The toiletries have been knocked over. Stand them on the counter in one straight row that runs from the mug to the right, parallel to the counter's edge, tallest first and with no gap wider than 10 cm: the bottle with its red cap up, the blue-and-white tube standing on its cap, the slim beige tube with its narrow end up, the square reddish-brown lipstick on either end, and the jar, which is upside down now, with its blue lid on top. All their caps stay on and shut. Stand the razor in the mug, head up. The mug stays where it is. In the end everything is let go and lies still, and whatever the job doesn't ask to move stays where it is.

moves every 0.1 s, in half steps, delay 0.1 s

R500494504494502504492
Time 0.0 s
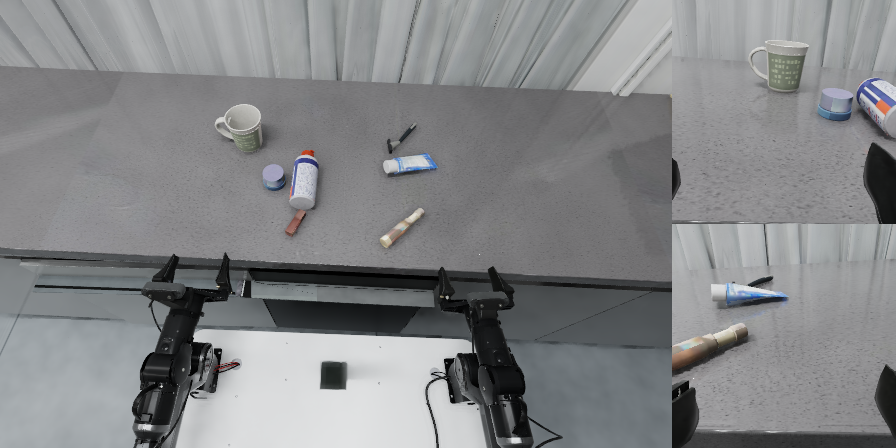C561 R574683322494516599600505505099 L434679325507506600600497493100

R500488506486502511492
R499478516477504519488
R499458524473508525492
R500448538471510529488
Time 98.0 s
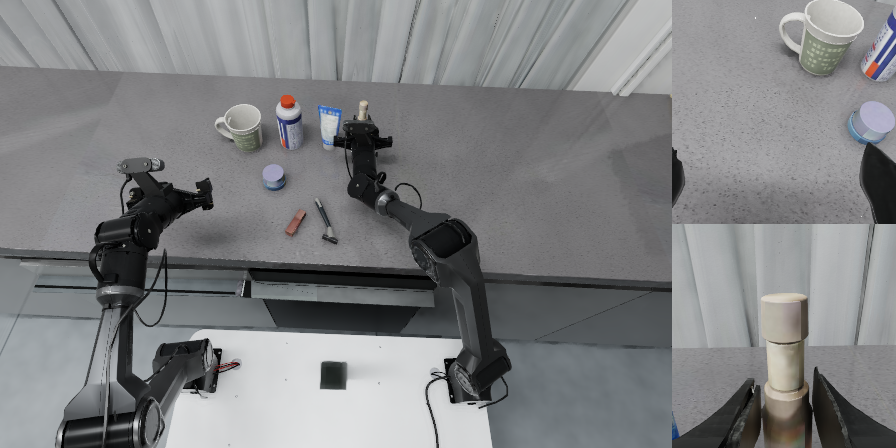C561 R521674423500505600600500500027 L427655353499560580599492507095

R514428491518504501490
R514430491518504501490
R512430491518504501490
R512430491518504503490
R512430491518504503490
R512430491518504501490
R514430491518504501490
R514430491518504501490
R514430491518504501490
R512430491518504501490
R512430491518504503490
R510436492516502503490
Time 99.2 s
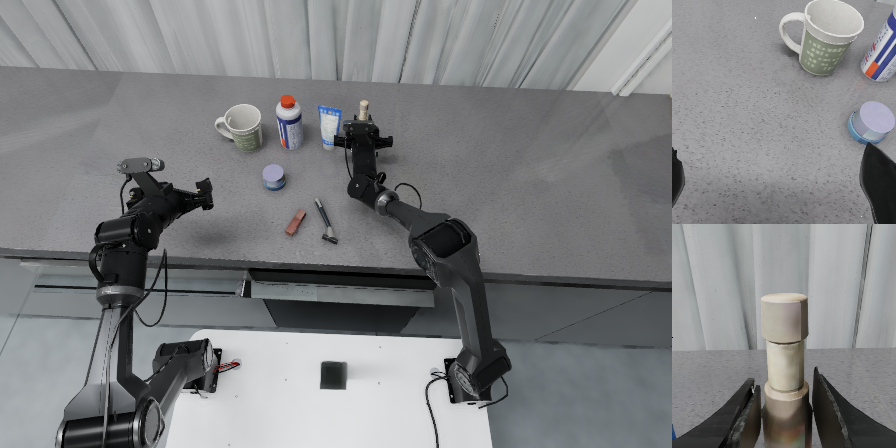C561 R521673423501504600600500499027 L427655353499560580599492507095

R510440492514502503490
R510440492512502503490
R510442492512502503490
R510442492512502503490
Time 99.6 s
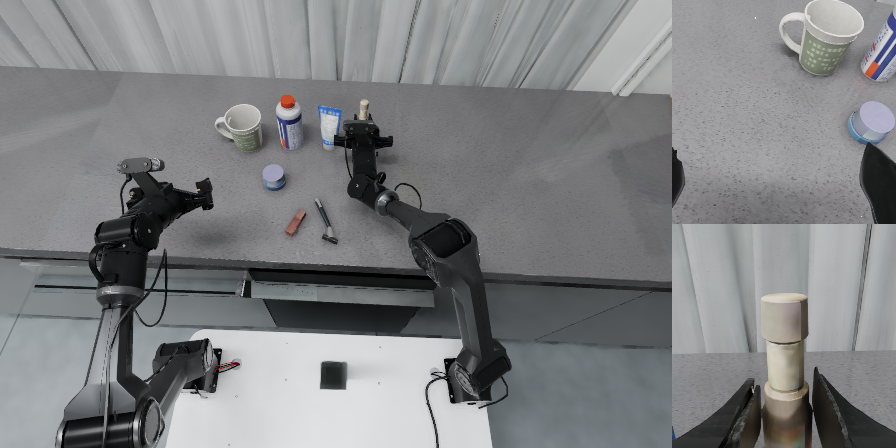C561 R521673423500503600600500500027 L427655353499560580599492507095

R510442492512502503490
R510442492512502503490
R510442492512502503490
R508452494512502501490
R506472496508502500490
R504490498
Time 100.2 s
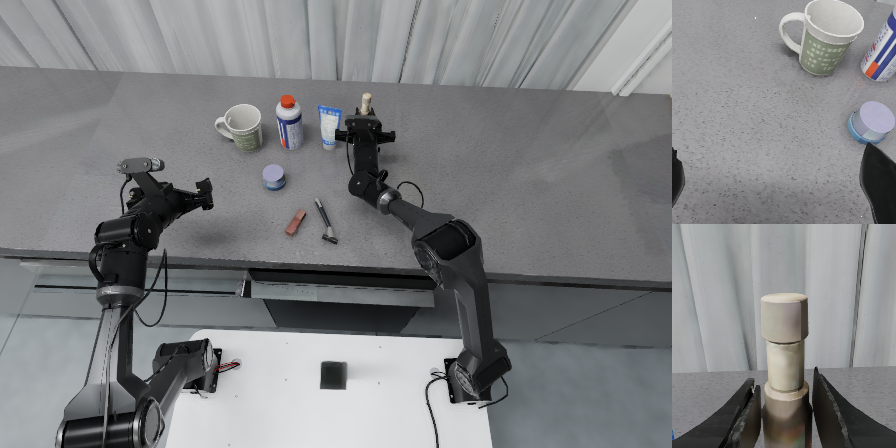C561 R522666422501498600600501499027 L427655353499560580599492507095

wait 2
R496516502498500500490 L502500500
R492534504496498500490 L504500500500500498500
R492550504 L504502500498498496500
R490564506494498500490 L504502500
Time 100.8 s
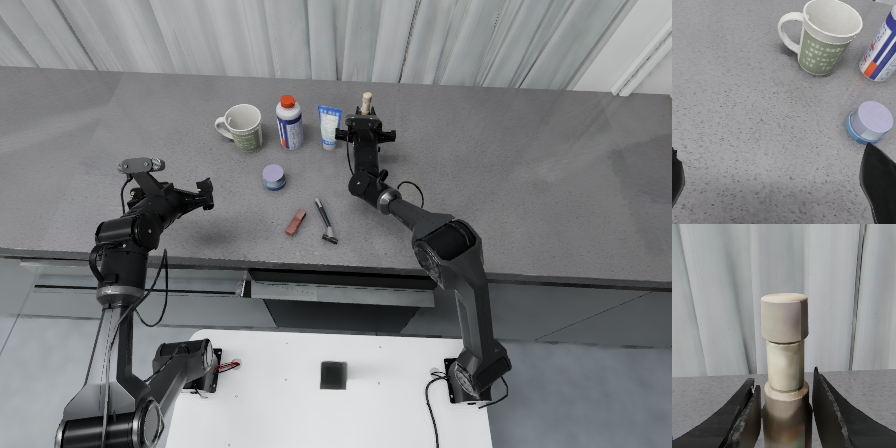C561 R522666422501497600600502499027 L428655353500560580599491507095

R492568504494498498490
R494562504494498498490 L502502500498498498500
R496552502 L502502500498498496500
R496542502 L504502500
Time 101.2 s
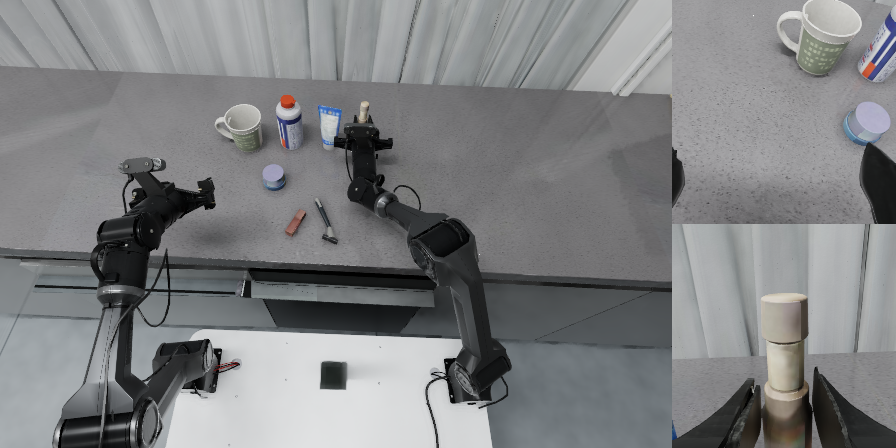C561 R521674423500500600600502500027 L428655353500560580599489508095

R498544500494500498490 L504504500496498496500
R498550500490500498490 L504504500
R498544500492500498490 L504504498496498496500
R498538500492500498490 L504504498
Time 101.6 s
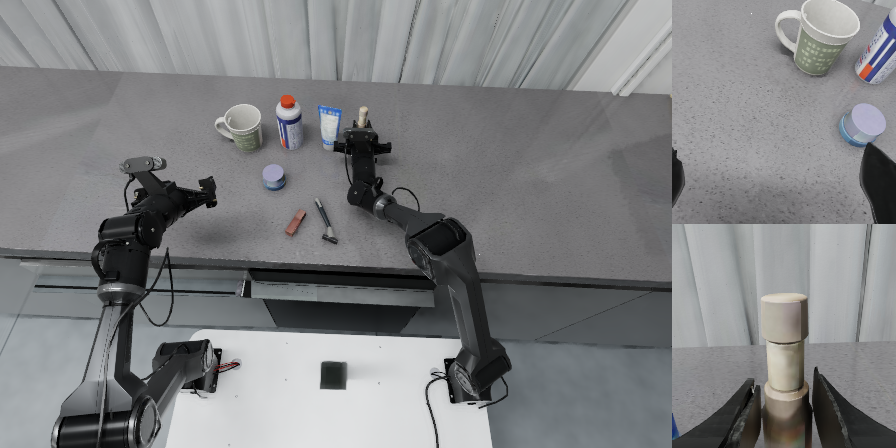C561 R521678423500501600600502500027 L429655354501561580599487509095

R498534500492500498490 L510508498494502502488
R498536500492500498490 L516512499490508506488
R498536500492500498534 L540522498480508501480
R498538500492500498534 L562530499474504495486
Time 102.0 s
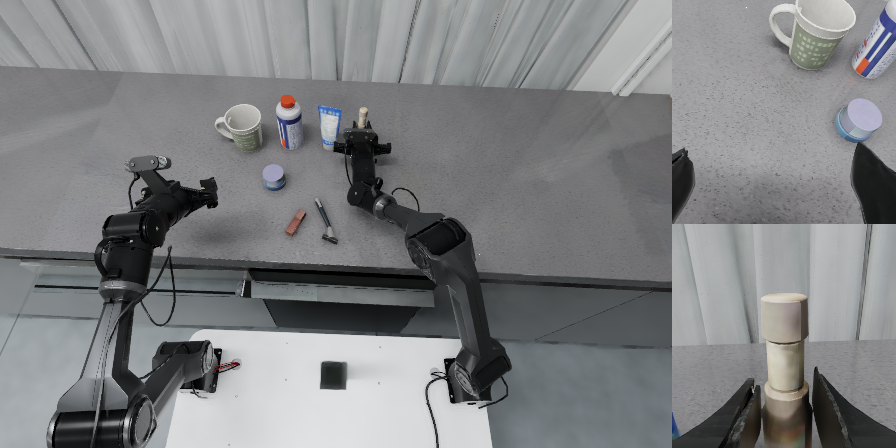C561 R521679423500502600600502500030 L432656354502563578599487507081

R498540500492500498526 L560530497474500493493
R498532500494500498507 L560532495474496493486
R500524500 L564532495472494493487
R500518500496500500500 L568532493472494493493
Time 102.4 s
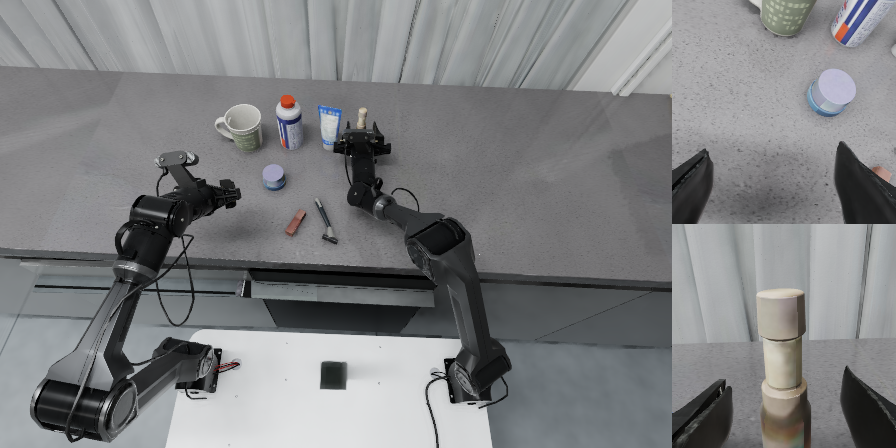C561 R521679423500502600600501500059 L444661355508573568598483507061

R500514500498500500500 L568532491472492495486
R500510500 L568532491472490495487
R500506500500500500500 L564530489474490497493
R499504482 L564528487474488499500
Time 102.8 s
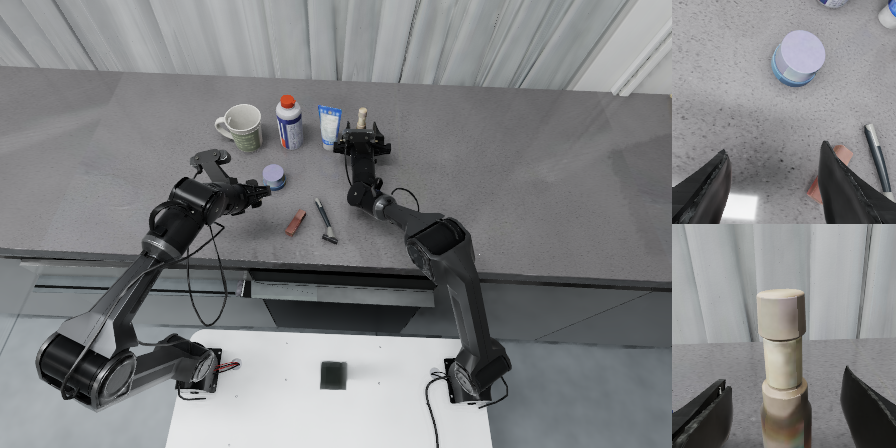C561 R521679423500502600600502500059 L458666355511582557597478512045

R500504464 L563526485476488501500
R500502454 L559526483476488501500
R513498441494500498500 L559524481478488501500
R529496433490498498500 L559522481478488501500
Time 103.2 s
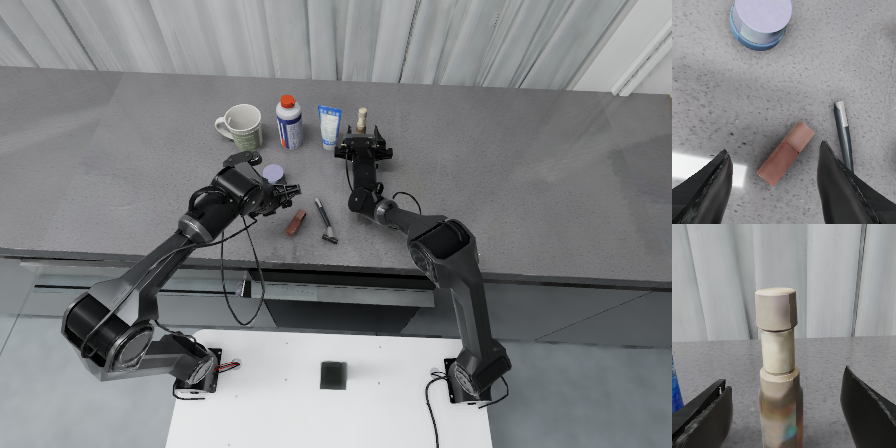C561 R521678417499502600600501500059 L473671355512588546595477520044

R539496428488496499500 L557520479478488501500
R555502440484496501500 L547516480480490503500
R566510449480494501500 L537514476482490503500
R576520457476492501500 L531510477484490503500
